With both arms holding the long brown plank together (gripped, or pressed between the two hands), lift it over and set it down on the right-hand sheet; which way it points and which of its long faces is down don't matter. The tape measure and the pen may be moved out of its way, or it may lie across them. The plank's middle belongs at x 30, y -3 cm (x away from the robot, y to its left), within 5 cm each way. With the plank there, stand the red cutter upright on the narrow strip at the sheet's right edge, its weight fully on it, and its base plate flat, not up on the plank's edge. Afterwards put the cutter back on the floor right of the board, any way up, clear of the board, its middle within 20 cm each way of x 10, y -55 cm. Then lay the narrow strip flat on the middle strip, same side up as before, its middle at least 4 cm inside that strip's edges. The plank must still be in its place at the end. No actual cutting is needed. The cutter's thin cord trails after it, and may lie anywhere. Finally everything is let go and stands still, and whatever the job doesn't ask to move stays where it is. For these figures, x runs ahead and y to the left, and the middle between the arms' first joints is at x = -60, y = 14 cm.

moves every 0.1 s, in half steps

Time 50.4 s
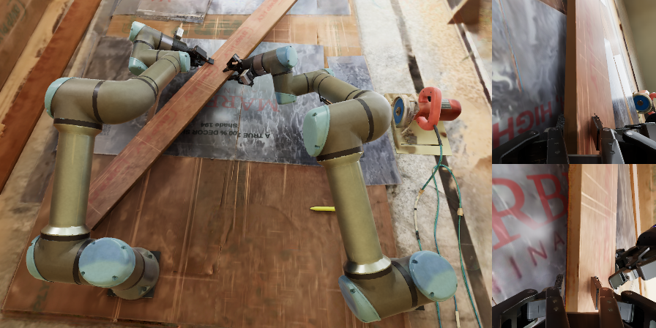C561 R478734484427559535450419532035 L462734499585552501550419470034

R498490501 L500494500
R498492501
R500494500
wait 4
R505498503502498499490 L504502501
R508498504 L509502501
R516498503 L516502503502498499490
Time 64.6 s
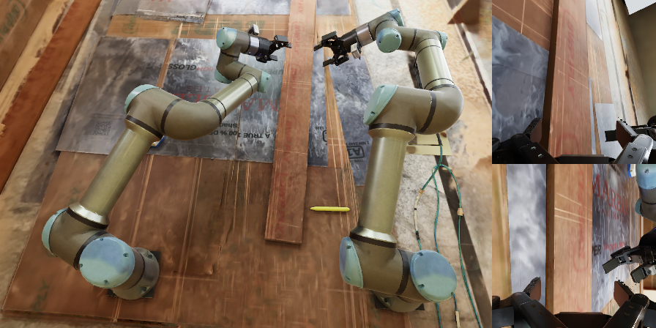C561 R573729501419558503442419510087 L541729509578552535558419491087

R501470502 L500472500
R500482500 L502488499
R500492500 L502496499
R500492500 L502496499
R501492502 L500496500
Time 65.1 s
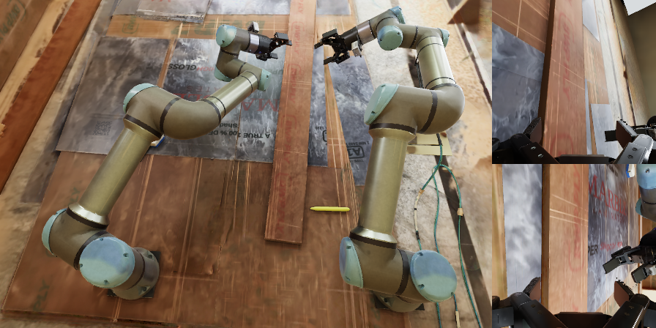C561 R573727501419558503442419510088 L541727509578552535558419491088

R501492502
R500494500
hold
hold
hold
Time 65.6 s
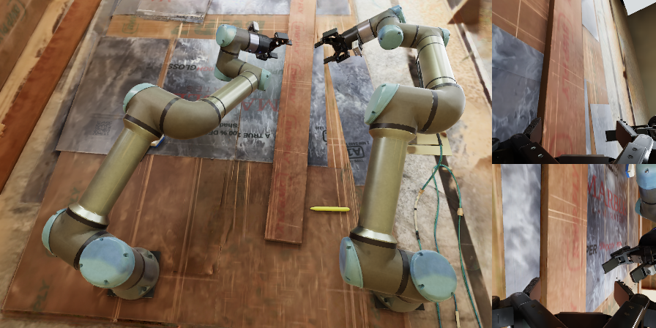C561 R573726501419559504442419509088 L541727509578552535558419491088

hold
L498494501
L492478501501498502500
L482454502502498506500
L468430504503496509500
L457406504504496511500
L444386497504494513500
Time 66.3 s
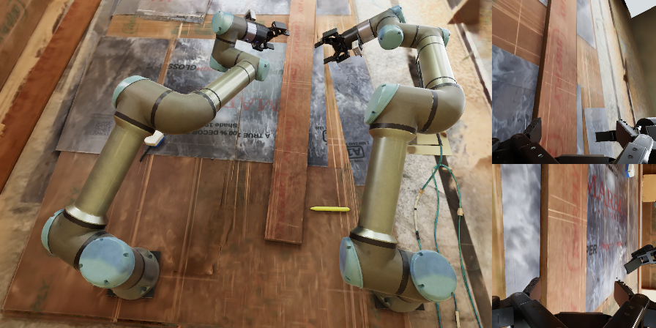C561 R573726501419559504442419509088 L536712510574556538563423491088

L431368489507494515500
L417356477506494517500
L401348463507494521500
L388342449506492523500
L376342430506492525500
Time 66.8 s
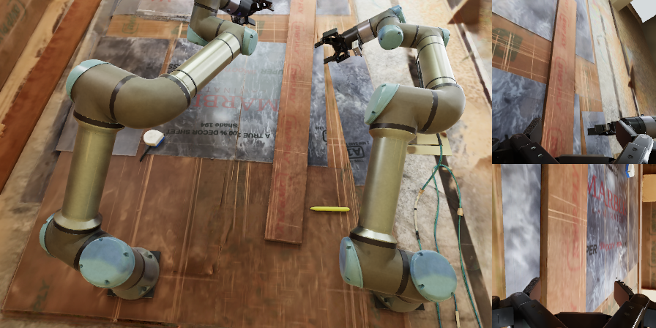C561 R573726501419559504442419509088 L515679502562565544575434491088

L364344413506494525500
L350352392506494525500
L341364376505496528500
L335376359503496528500
L330394344504496530500
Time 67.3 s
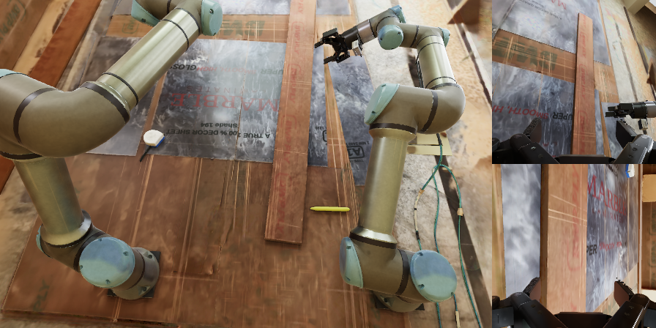C561 R573726501419559504442419509088 L479647474545575549587452492088

L329412333504496530500
L328432325504498530500
L331452322501498529500
L337472320499498530500
L346488321499498528500
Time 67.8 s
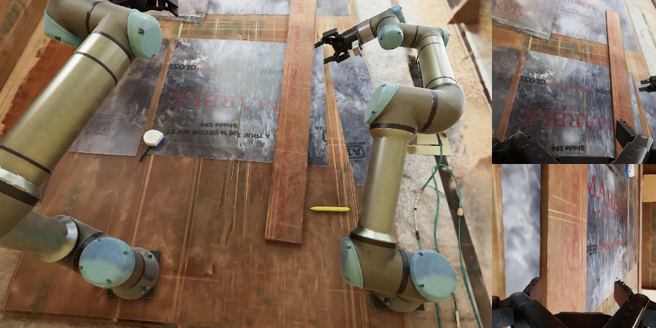C561 R573726501419559504442419509088 L441634433526583550596474494088

L357504328499500528500
L367516340500500525500
L379526352497502524500
L393532367498502520500
L409534385497502518500
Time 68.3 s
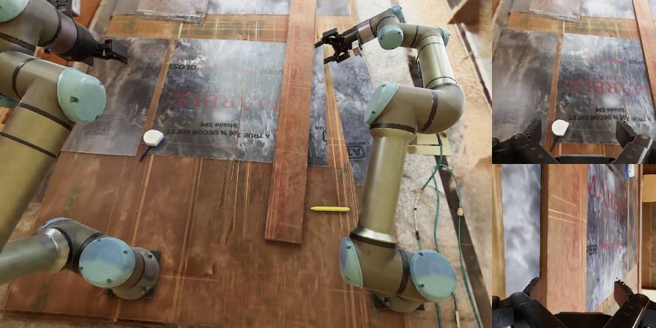C561 R573726501419559504442419509088 L413638398510587549599492493088

L424534405499500515500
L439530425498500513500
L456524445497500509500
L474516466498500507500
L489508487
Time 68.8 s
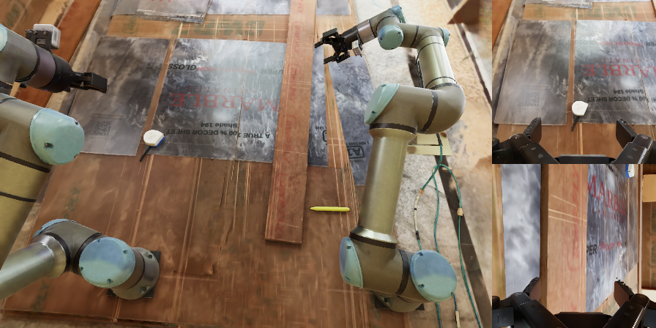C561 R573726501419559504442419509088 L402643384503588548600500493088

L497502499
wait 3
R508496499
R528488495504500494500
R561476488510502486500
R594462479516502478500
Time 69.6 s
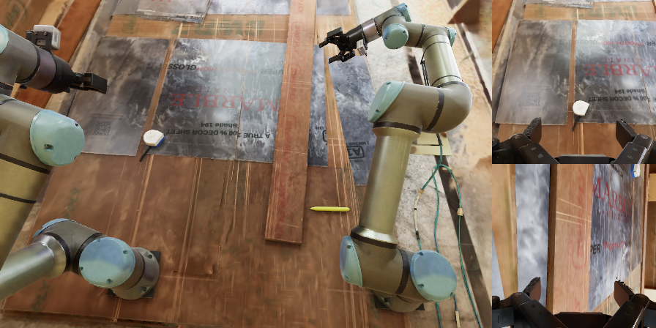C561 R580724499422562506438422507088 L401644384503588548600501493088

R621454466518502473500
R642448453521502468500
R659444434523504461500
R669438419522506457500
R675438398520508453500
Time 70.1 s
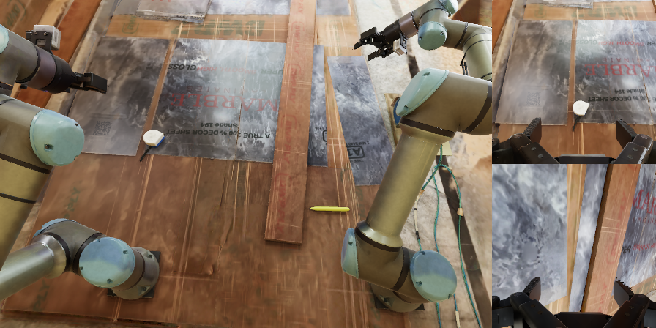C561 R614712485443580520418443498088 L401644384503588548600501493088

R673440381520508451500
R667444367517510450500
R655448356515510451500
R638456351512512454500
R621460350510512454500
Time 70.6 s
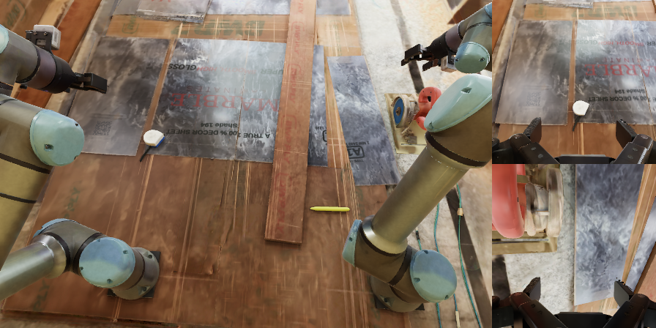C561 R650700453479592534403478500088 L401644384503588548600501493088

R602468357507512458500
R583474369504510463500
R564482388503510472500
R545486413501508478500
R527492447500504487500
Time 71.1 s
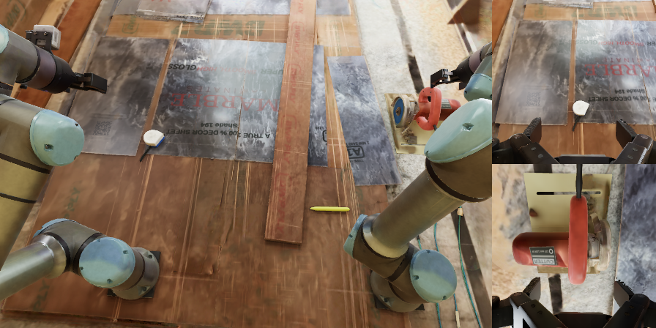C561 R666696427505593537400502508088 L401644384503588548600501493088

R512496479500502494500
R503500497
hold
hold
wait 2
R500534519
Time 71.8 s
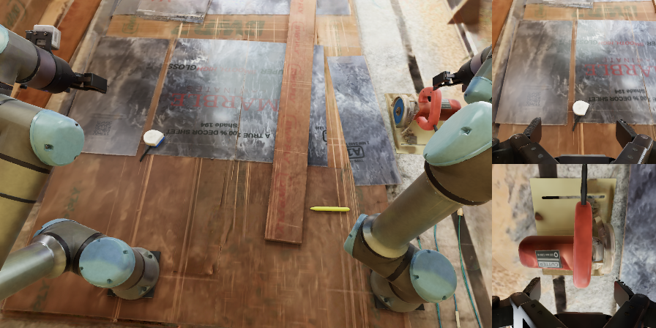C561 R667696426507593537400504509088 L401644384503588548600501493088

R495600550
R492630559
R493588536
R497528509
hold
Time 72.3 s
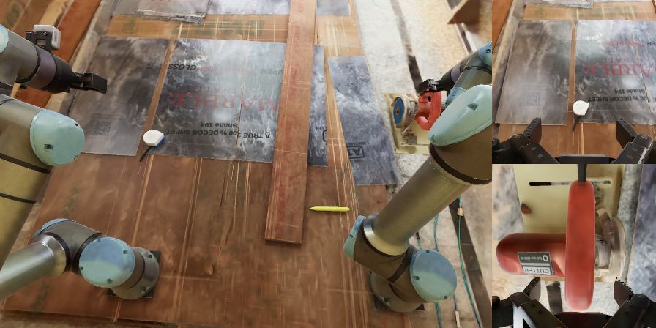C561 R666712434507593537400504509088 L401644384503588548600501493088

hold
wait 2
R500502500500498500460
R500502500500498500460
R500502500500500500460
R502500499500500500460
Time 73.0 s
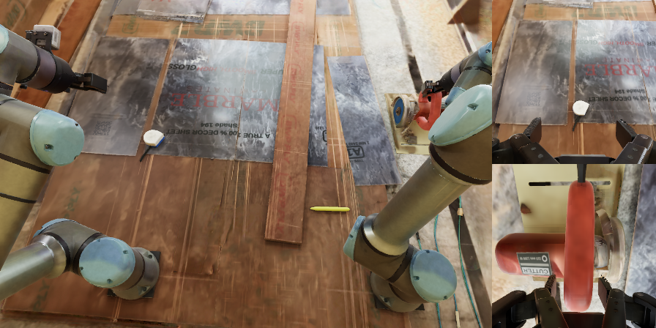C561 R665712434507593537400504508051 L401644384503588548600501493088

R502500499500500500460
R500500500500500500460
R500500500500500500468
R500500500500500500470
R500500500500500500470
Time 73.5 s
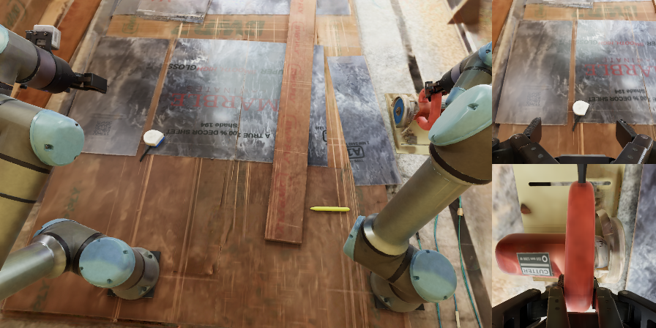C561 R665712434506593537400504508030 L401644384503588548600501493088

R500500500500500500470
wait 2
R500494500
R501482502
R501476502
R501478502
R504476505
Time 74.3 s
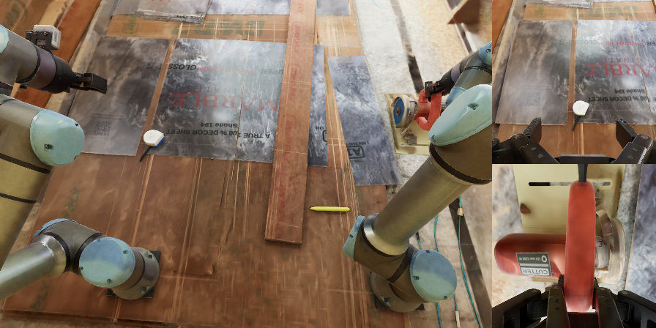C561 R665712433506593536400503508030 L401644384503588548600501493088

R503474501
R504476505
R504482505
R504484505
R504484505
R504484505
R504482507
R504484507
R504484505
R504484505
R504484505
R504484505
R502480506
R502476506
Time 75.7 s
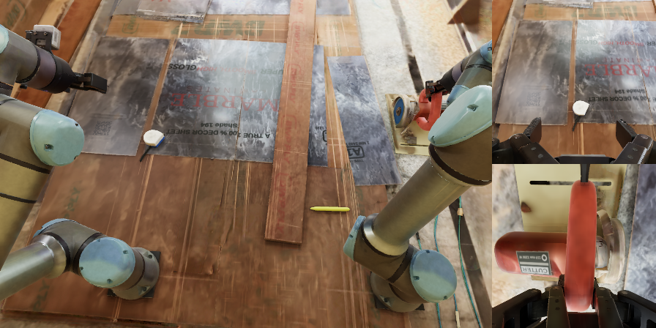C561 R665711433506593536400503508030 L401644384503588548600501493088

R502466506
R501460508
R499456509
R496458508503498497490
R488460508
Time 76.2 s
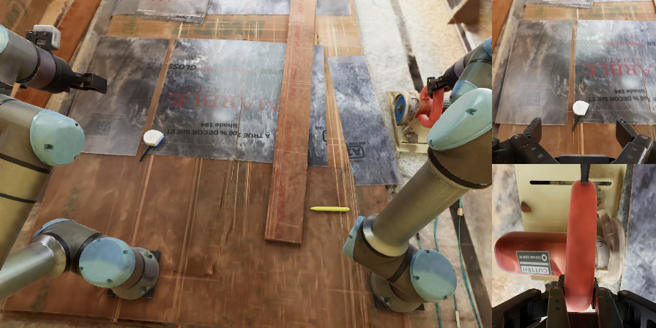C561 R664707433506593535400503508030 L401644384503588548600501493088

R480462511503496497490
R477464512
R477468512
R474474511
R470480510504498499490
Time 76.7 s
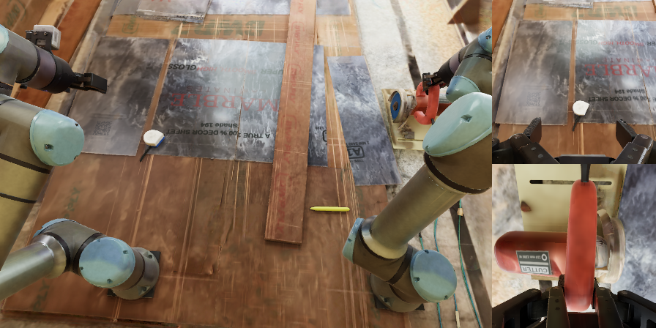C561 R658704434505593535400503506030 L401644384503588548600501493088

R470482510
R470484510
R468484511504498499490
R470484510
R470482512504496499490
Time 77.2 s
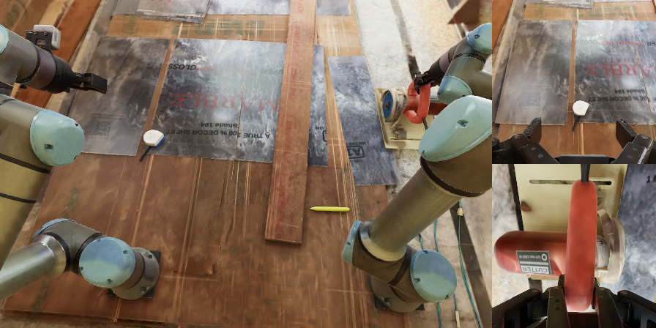C561 R651704435504593535400503504030 L401644384503588548600501493088

R470482510
R470484510
R468484511
R470484510503498497490
R470484510
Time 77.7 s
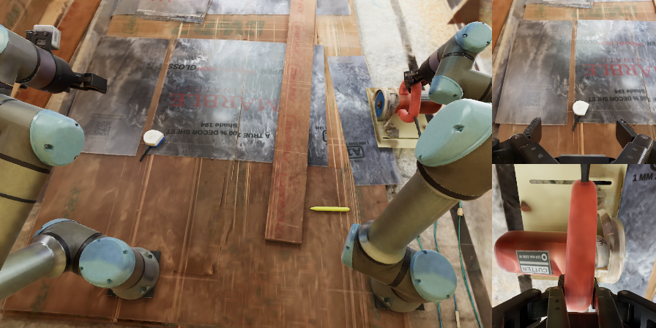C561 R643703437504594535400503503030 L401644384503588548600501493088

R470484510
R470484510506498498490
R470482512
R470482510
R468482513
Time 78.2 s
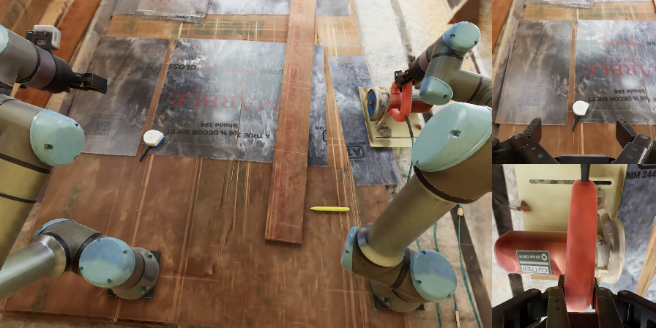C561 R636704438504593536400503502030 L401644384503588548600501493088

R470482512504498499490
R470482512
R470484512
R468484513504498499490
R470484512
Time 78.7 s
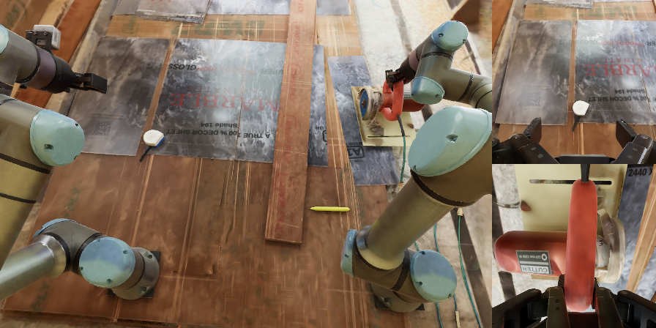C561 R629703439503593536400503500030 L401644384503588548600501493088

R470484512
R470486512504498499490
R468486513
R471486514
R483486512
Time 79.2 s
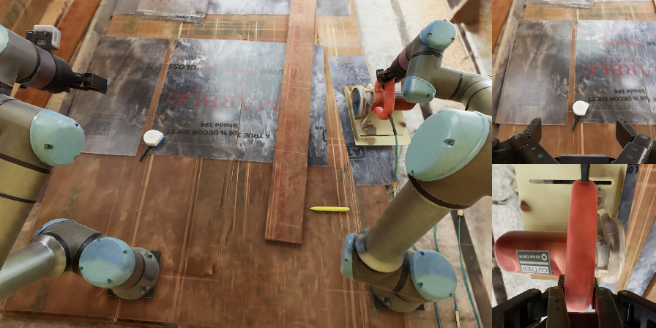C561 R622703440503593536400503499030 L401644384503588548600501493088

R485486511
R482486510504498499490
R477486512
R480486511
R487486511
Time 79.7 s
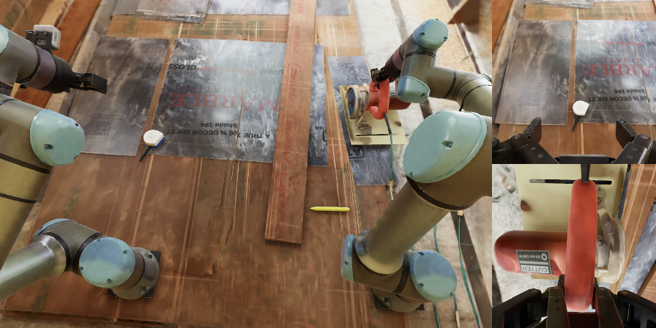C561 R617703441502593536400503498030 L401644384503588548600501493088

R489488510
R489490510
R489492510
R489492510504498499490
R490492509
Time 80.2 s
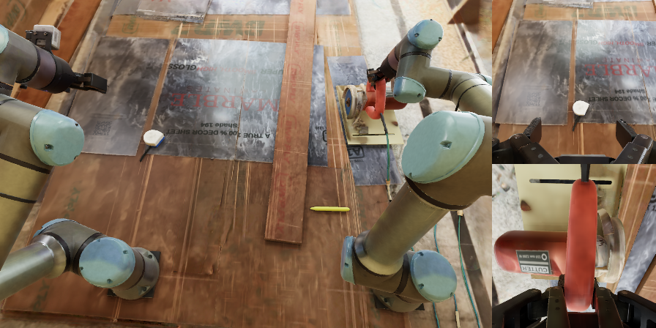C561 R615704441502593536400503498030 L401644384503588548600501493088

R490490508
R492490507
R492490509
R496490508
R496492508
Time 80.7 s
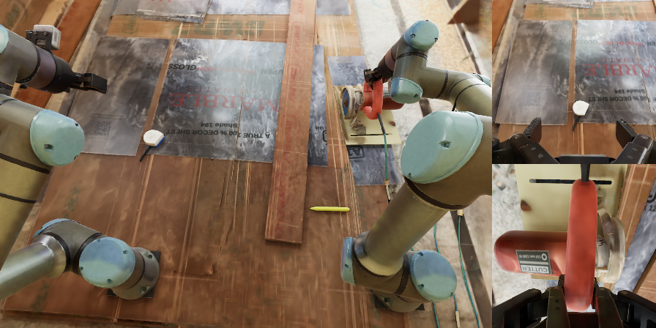C561 R613705442502593536400503497030 L401644384503588548600501493088

R498490507
R496492508
R496492506
R496494506
R497494505
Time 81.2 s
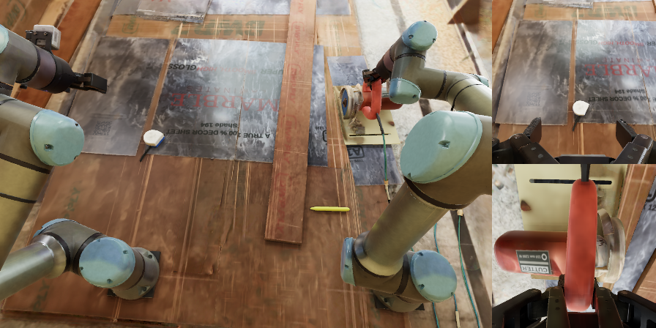C561 R612705442502593536400503498030 L401644384503588548600501493088

R498494507
R496494506
R496494506
R496494506
R497494505
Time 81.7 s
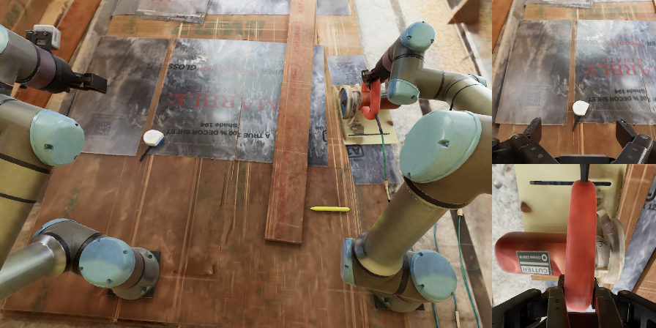C561 R611706442502593537400504498030 L401644384503588548600501493088

R497496505
R497496505
R497496505
R497496503
R497496503
R499496503
R499496503
R499496503
R499496503
R499496503
R499496503
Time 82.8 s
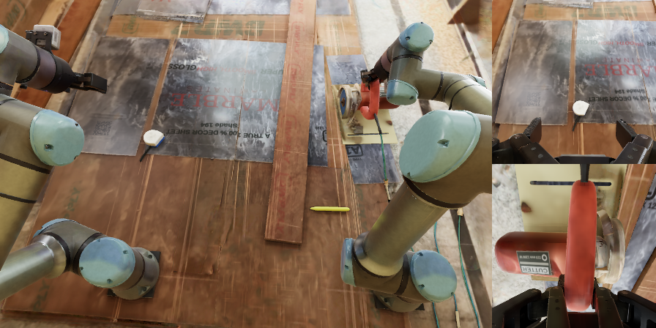C561 R611706443503593537400504498030 L401644384503588548600501493088

R501496502
R501496502
R501496502
R501496502
R501496502
R501496502500500500533
R501496502500500500533
R501496502500500500533
R501500497500500500525
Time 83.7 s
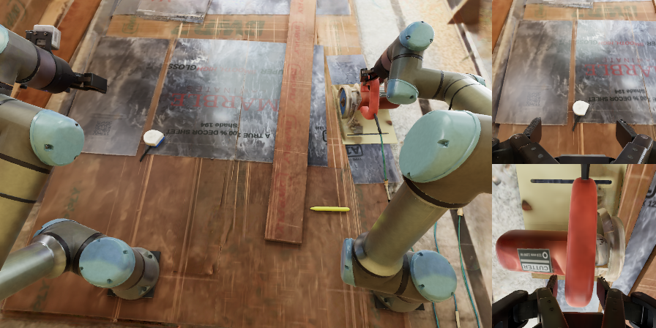C561 R611705443503593538400504497057 L401644384503588548600501493088

R501502497500500500511
hold
R501502497
hold
hold
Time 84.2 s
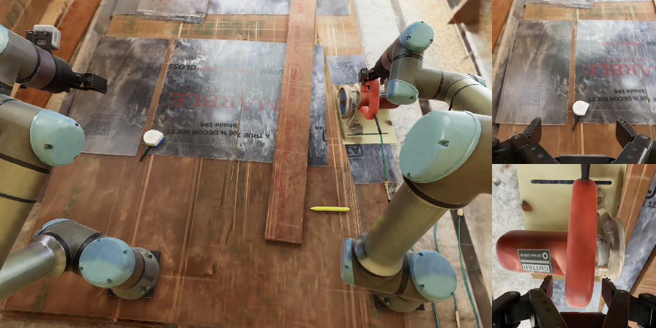C561 R611705443503593538400504497062 L401644384503588548600501493088

hold
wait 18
R499500498500500500460
R499500498500500500460
R500500500500500500460
R500500500500500500460
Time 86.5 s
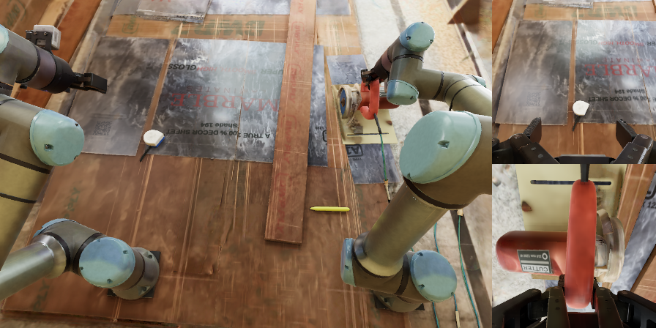C561 R611705443502593538400504497029 L401644384503588548600501493088

R500500500500500500471
R500500500500500500471
R500500500500500500471
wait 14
R500494500
R501482502
R501476502
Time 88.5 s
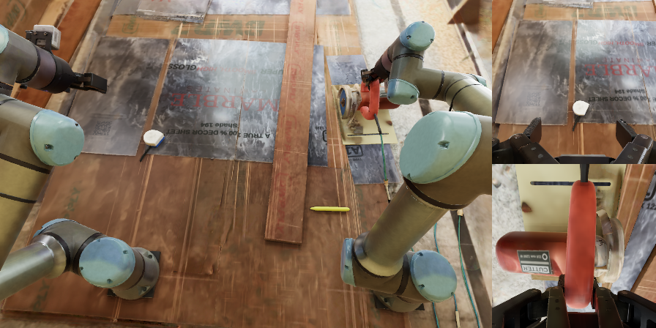C561 R611705442502593537400503497030 L401644384503588548600501493088

R501478504
R500480506
R500486506
R500486506
R500486506
R500486506
R500486506
R500486506
R500486506
R500486506
R500486506
R500486506
R500486506
R500486506
R504484507
R508482510
R513478515
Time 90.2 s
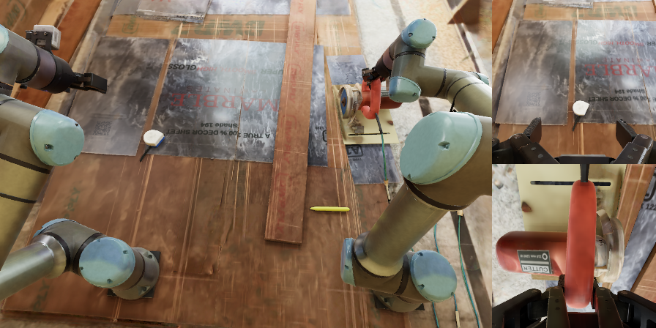C561 R611704442502593536400503497030 L401644384503588548600501493088

R516476518
R518480517
R520486516
R523488520
R527488523
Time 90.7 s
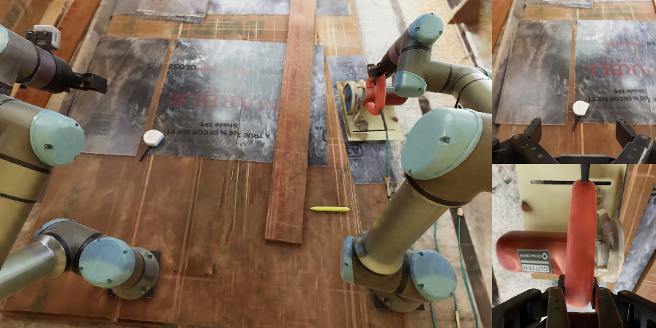C561 R616702445502593537400503497030 L401644384503588548600501493088

R529488524
R528490522
R529490524
R527492523
R527490525
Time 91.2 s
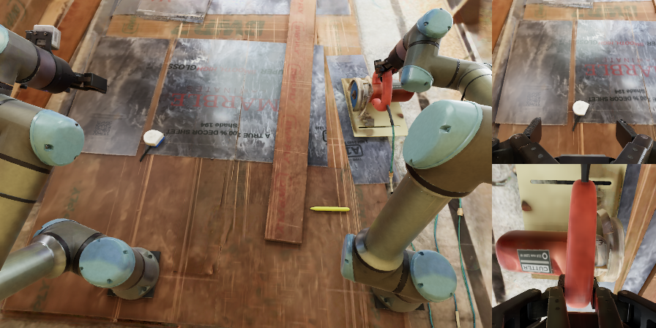C561 R622702449502593537400503497030 L401644384503588548600501493088

R528492522
R529490524
R528490522
R527490525
R528490522
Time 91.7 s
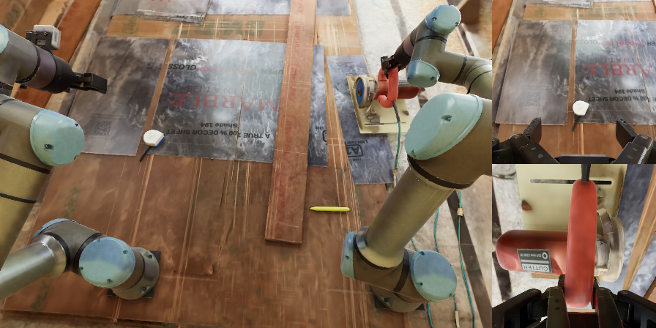C561 R628702453502593537400503497030 L401644384503588548600501493088

R528492522
R528490522
R529490524502502499490
R529490524
R529492524
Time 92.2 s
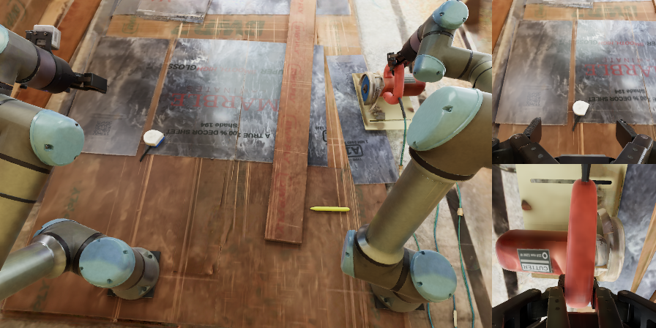C561 R635702457503593536400503498030 L401644384503588548600501493088

R528490522
R528490522
R528490522
R529490524
R529490524
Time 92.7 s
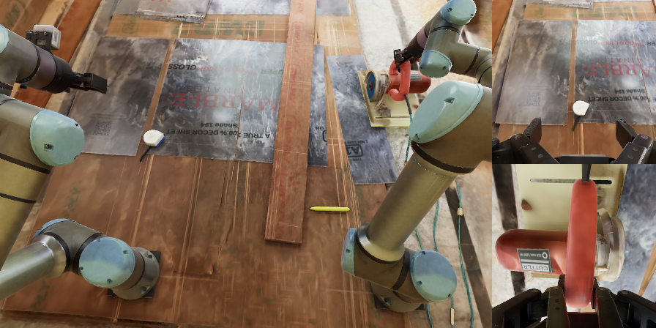C561 R641702461503593536400503498030 L401644384503588548600501493088

R529490524
R528490522
R528490522
R528490522
R528490522
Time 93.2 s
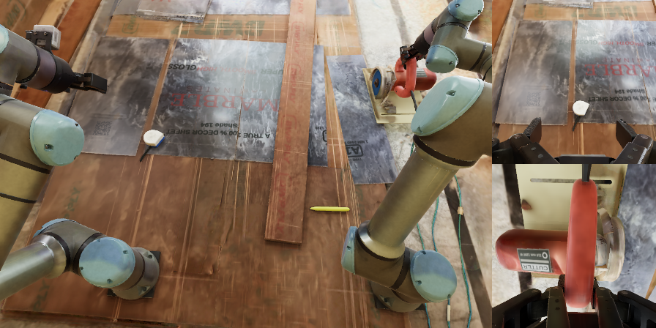C561 R647702465503593536400503498030 L401644384503588548600501493088

R529490524
R529490524
R529490524
R528488522
R528490522
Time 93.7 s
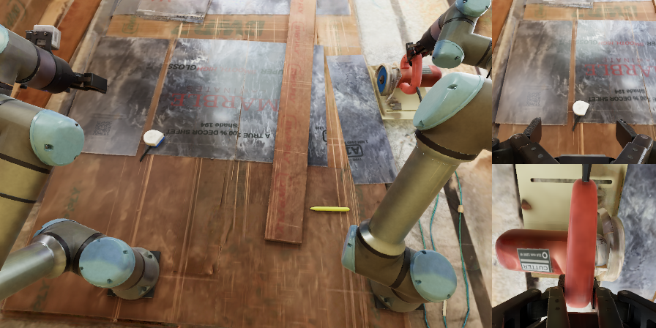C561 R653702469503593536400503498030 L401644384503588548600501493088

R528490522
R528490522
R528488522
R530490522
R528490522502502499490
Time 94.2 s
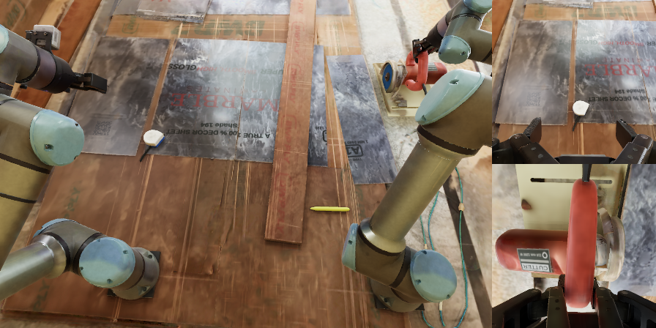C561 R660702473503593536400503499030 L401644384503588548600501493088

R529490524
R529488524
R530490522
R530490522
R528490522
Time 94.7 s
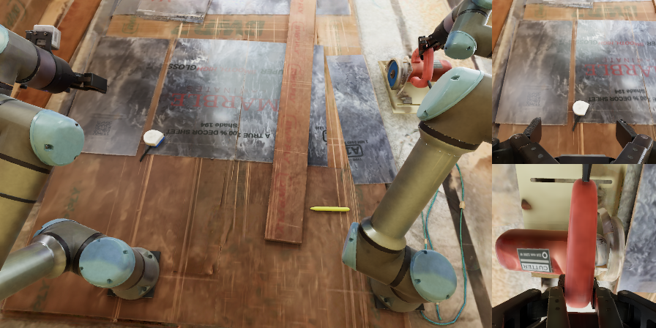C561 R666702477503593536400503499030 L401644384503588548600501493088

R529488524
R528488522
R528488522
R528490522
R528490522
